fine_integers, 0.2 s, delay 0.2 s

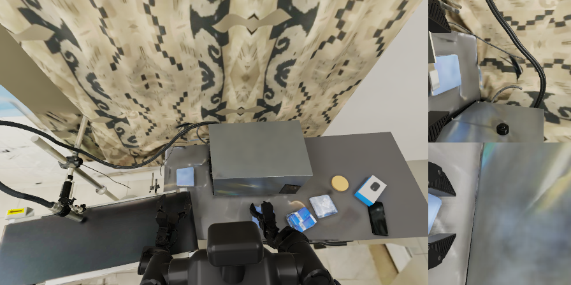R 309 -197 28, 71 7 -70, 10 -100 0, 57. L 368 228 145, 95 -16 -28, -16 -99 0, 108. Camera 6 36 1298, 49 -1 -87, -7 -100 -2
30856,-19685,2784,-28576,-1344,-11942,5714,36819,22757,14530,24277,-1959,18215,10780

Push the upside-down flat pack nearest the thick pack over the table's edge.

28450,-20176,2680,-28624,-1339,-11861,5634,36819,22758,14530,24277,-1959,18215,10780
